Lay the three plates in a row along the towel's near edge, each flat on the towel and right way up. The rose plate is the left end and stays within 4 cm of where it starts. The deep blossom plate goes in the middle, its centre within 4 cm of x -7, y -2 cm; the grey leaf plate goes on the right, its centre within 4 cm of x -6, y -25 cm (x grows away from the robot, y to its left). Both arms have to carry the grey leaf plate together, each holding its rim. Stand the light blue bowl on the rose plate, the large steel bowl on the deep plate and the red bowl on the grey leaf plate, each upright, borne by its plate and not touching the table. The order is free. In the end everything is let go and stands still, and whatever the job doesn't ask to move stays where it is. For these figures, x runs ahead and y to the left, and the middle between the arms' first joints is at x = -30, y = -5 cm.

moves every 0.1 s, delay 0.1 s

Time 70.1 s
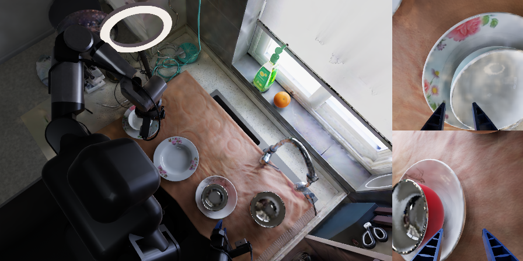C573 R526766229520574564538554425040e459699150 L447759341484599501402484510027e408660366

L505454501501500499533
L504461501501500499533e493475492
L503478500500501499520e497483494
L502492501
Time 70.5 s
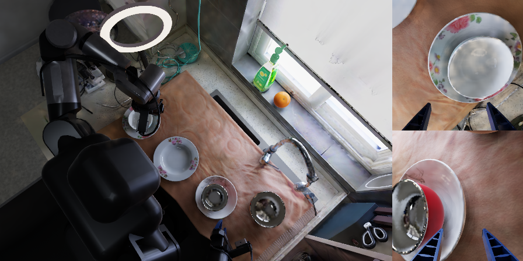C573 R526766229520574564538554425040e459699150 L448743341484599501402484511057e404652364

hold
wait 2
R504500499499500499500e502502500
R518500498495499496500e512507501
R537498496491499491500e525513502
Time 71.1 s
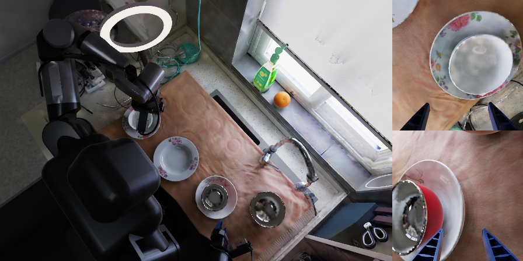C573 R527766229520575563539553424040e460699151 L448742342485599501402485511059e404650363

R557490495488500486500e534516504
R570481494487503482500e540517506
R577469494488506480500e542515508
R573462494490508481500e540511509
